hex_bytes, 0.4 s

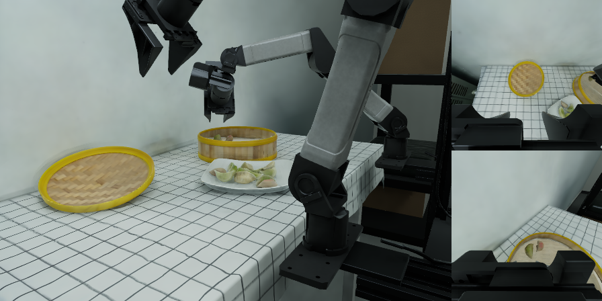R -30 182 1147, -14 46 88, 99 5 13, 42. L -125 14 695, -61 66 43, 56 -2 83, 72. Camera 303, 0 24 97, 100 1 0

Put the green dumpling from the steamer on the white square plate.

7F280B7FF8078007FC6C1800800800800800800038
